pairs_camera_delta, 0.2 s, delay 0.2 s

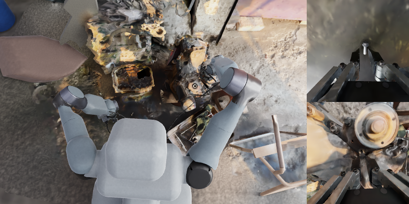R 310 -160 1360, -8 9 99, 45 89 -5, 12. L -287 137 1611, -2 35 94, -42 -85 31, 18. Camera 1575, 1 -35 -94

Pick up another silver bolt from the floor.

R: position x=-1 y=-1 z=+8 rotation rx=+0.2 ry=-0.1 rz=+0.0 grip=-12 | L: position x=-3 y=-1 z=+3 rotation rx=+0.2 ry=-0.3 rz=+0.0 grip=-18
